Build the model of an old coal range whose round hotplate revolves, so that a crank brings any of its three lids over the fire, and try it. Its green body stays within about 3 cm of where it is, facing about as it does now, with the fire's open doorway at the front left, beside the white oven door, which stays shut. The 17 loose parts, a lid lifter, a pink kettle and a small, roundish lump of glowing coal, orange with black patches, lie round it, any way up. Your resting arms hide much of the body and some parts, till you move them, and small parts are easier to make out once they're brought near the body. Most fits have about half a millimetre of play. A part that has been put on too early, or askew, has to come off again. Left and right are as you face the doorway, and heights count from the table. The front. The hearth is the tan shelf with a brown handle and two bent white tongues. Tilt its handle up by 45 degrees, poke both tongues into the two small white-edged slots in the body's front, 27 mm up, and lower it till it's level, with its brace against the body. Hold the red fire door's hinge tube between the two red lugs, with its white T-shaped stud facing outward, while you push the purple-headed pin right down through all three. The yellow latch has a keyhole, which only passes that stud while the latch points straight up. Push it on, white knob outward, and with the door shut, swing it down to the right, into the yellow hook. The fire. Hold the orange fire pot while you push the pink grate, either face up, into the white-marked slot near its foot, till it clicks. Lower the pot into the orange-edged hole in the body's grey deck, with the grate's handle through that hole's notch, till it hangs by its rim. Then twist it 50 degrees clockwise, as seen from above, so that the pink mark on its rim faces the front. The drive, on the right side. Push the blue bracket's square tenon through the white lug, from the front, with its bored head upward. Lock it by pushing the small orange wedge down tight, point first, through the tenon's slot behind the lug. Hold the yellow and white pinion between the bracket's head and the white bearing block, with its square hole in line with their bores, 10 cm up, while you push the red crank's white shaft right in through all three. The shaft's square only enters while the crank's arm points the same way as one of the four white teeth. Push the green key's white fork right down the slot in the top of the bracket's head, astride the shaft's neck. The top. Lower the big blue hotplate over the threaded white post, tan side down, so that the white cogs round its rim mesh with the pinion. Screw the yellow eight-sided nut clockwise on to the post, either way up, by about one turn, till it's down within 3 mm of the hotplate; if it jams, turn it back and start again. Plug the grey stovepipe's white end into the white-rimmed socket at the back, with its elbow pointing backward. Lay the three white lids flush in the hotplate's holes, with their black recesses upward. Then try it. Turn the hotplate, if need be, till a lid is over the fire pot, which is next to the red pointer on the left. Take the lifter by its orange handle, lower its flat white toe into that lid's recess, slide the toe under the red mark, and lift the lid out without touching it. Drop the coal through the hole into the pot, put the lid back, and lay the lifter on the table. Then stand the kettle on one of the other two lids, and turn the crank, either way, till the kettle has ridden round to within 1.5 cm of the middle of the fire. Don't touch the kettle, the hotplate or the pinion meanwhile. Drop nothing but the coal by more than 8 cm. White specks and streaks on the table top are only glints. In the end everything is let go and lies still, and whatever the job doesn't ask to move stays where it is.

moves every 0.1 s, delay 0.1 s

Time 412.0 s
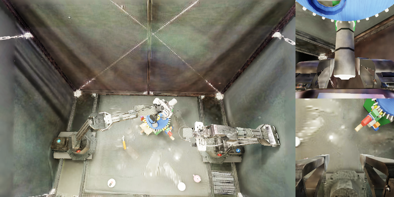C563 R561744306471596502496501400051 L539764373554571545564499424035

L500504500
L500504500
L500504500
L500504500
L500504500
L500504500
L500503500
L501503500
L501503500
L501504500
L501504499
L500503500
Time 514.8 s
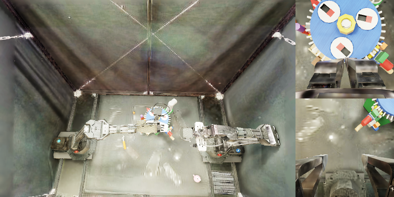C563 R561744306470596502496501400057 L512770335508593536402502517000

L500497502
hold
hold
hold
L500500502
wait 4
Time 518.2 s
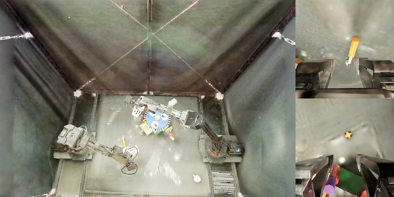C563 R478788369477597511459501409039 L461797308491588547595493531033

R487531514501501501500 L487511497501506507500
R492510509 L491509500501502504500
R495494506 L491508501501501504500
R496483505502500503500 L491508501501500504500
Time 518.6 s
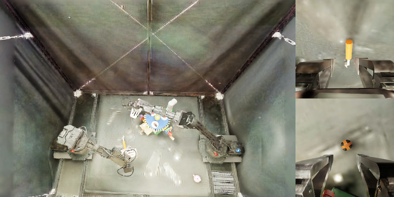C563 R475803372479597510459501409039 L460798306491588548597498522033

R496482505501500503500 L491508500501500504500
R497482505501500503500 L492507500501500503500
R498486504 L494506500
R499489502 L497504499
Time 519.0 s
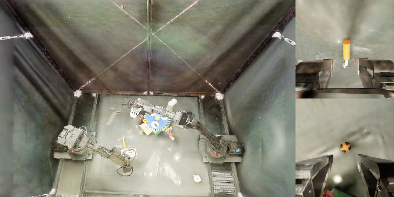C563 R474802373478597511458501409039 L458799307490587548597499522033

R498489502 L498503500
R498490501 L499502500
R499491500
R499492501
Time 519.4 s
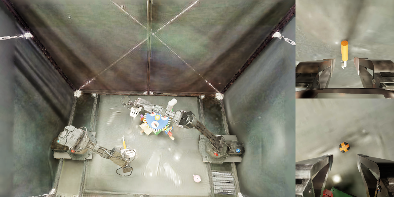C563 R474801373478597511458501409039 L458800306488587548598501522033

R499495500
R500499499
hold
hold
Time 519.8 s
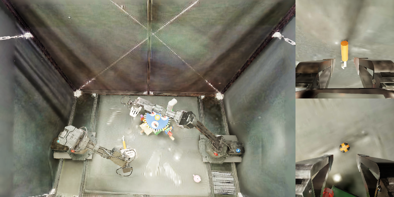C563 R474799373477597511458500409039 L458800306488587548598501522033

hold
R500502499
hold
R501502500
R500502499
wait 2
R499510501 L497508504500500501500
R497520502 L495516509501500502500
R496529502 L494522513
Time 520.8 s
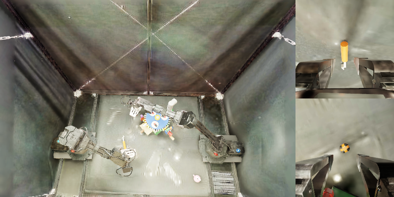C563 R473799374476596512458500409039 L457801307488587549598501522033

R496538502 L494524516
R496531501 L498517513500499499500
R497523501 L501510509
R498516500 L501504506
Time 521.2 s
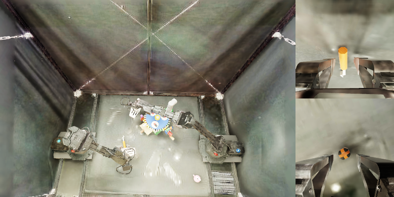C563 R472805374476596512458500409039 L456808310488586549598501521033

R498513500 L500502504
R499511499 L499501504
R500512499 L499501503
R501512499 L499501503
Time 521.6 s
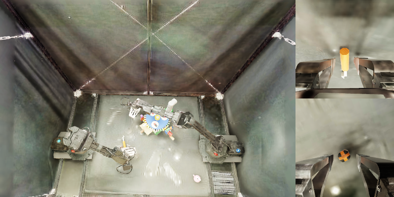C563 R472806375475596512458500409039 L457809311489586549598501521033

R500511499 L499501503
R500509499 L499501503
R500504499
R501502500
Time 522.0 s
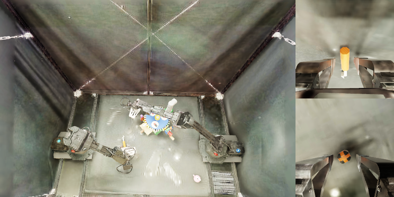C563 R472808375476597511458500409039 L457809311488586549598501522033

hold
hold
R500501500500500500462 L499500500499500500467
R500501500501500500462 L499500500499500500467
R500501500500500500477 L500499500500500499482
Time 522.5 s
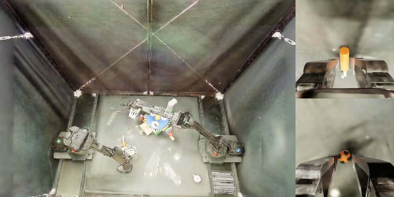C563 R472809375476596511458501409022 L456809312488586549598501522017

R501501499500500500480 L500499499500500500487
R501502499500500500480 L501499500500500500487
R501501500500501500480 L501499499499500499487
R501501498
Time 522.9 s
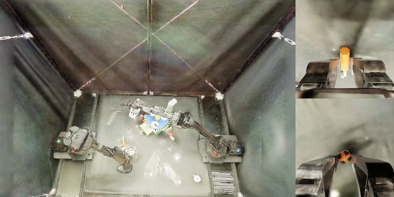C563 R471809375476596512458501409021 L456809312488586549597501522015

R502501498
hold
hold
hold
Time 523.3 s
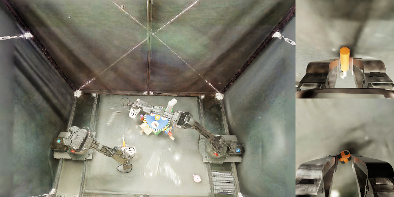C563 R471809375475596512458501409021 L456809312488587549597501522015

hold
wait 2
R499488500 L502489500
R497475500501499501490 L504478499500500498490
R499461500501500503490 L502470501498497492490
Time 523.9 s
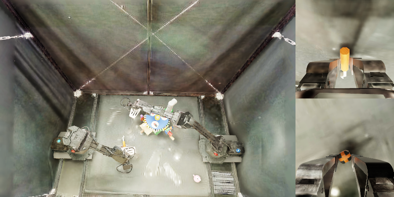C563 R473808374478597511458501409021 L456807311489587548597500522015

R499449500502500505490 L502467502497494486490
R505431496503500507490 L503468506493488478490
R512425493503500507490 L506470509491484471490
R522428488503500506490 L509472513489481468490
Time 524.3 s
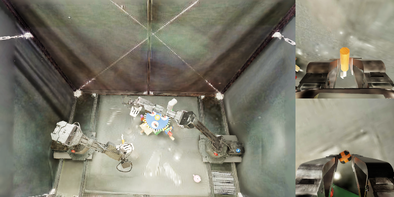C563 R476795373477597512458501409021 L457796312502591542593483533015

R530432484503500505490 L510474515489480468490
R539443479502500504490 L512476518488479469490
R544451476501499503490 L514476519487478469490
R549461474500499501490 L515477521487477470490
